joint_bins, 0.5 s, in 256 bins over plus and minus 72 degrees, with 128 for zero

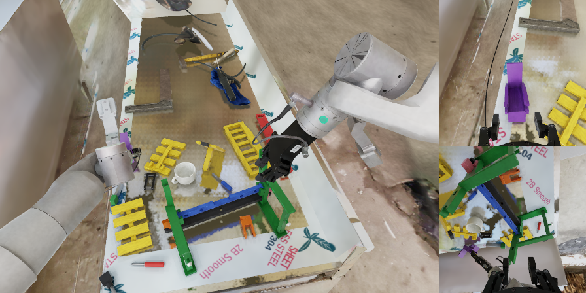R joints 142 31 -124 -84 -99 -47 -60, 438 -61 275, 12 43 -89, -97 23 -2, 28. L joints -95 34 104 -65 -127 22 45, 703 269 76, 73 15 -66, 21 -98 1, 53. Camera 121 71 694, 68 -10 -73, -15 -99 0

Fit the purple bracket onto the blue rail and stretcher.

128 128 128 128 128 128 128 105 132 121 129 142 130 130 120 196
